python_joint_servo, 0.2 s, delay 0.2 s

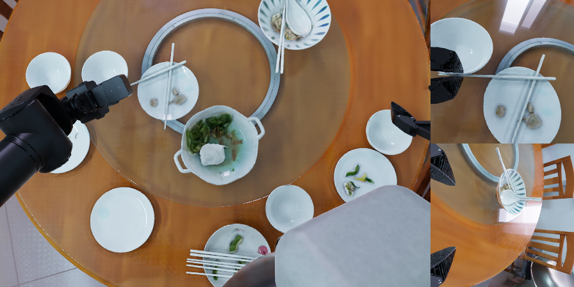R joints 18 -7 -29 -152 18 70 61, 377 -343 215, 79 21 -58, 26 -97 0, 92. L joints 80 113 52 -99 39 21 -15, 524 337 90, 46 -24 -85, -88 -28 -39, 3. Camera 169 123 1002, 19 -3 -98, -14 -99 0
right.servo_j([0.321, -0.114, -0.498, -2.658, 0.316, 1.214, 1.056])
right.gripper.move(0.092)
left.servo_j([1.405, 1.968, 0.899, -1.734, 0.682, 0.363, -0.270])
left.gripper.move(0.003)

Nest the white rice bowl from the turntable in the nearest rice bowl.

left.servo_j([1.376, 1.946, 0.899, -1.767, 0.675, 0.387, -0.286])
left.gripper.move(0.000)
